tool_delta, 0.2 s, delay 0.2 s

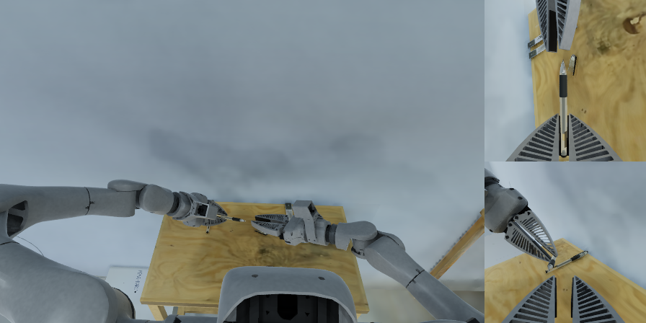R 63 840 589, -83 37 42, 51 19 84, 21. L -53 858 618, 55 75 36, -20 54 -82, 9. Camera 946, 1 69 72, 100 -2 0

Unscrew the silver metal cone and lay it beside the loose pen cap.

R510478528501503506499 L500500500500500500491
